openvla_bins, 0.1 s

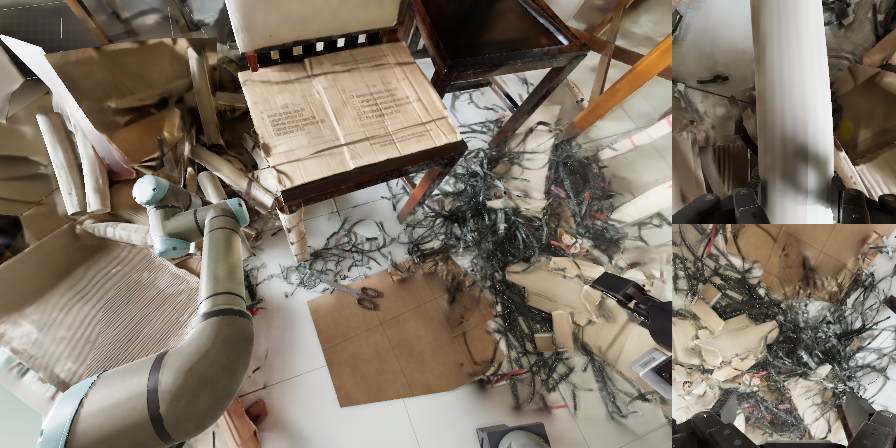R 489 133 471, 27 -2 96, -74 -65 20, 88. L -379 -13 940, 19 22 96, -84 54 5, 52. Camera 980, 5 -35 -94

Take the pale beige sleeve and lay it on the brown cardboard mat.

128 128 128 128 128 128 255 132 133 120 126 130 128 149
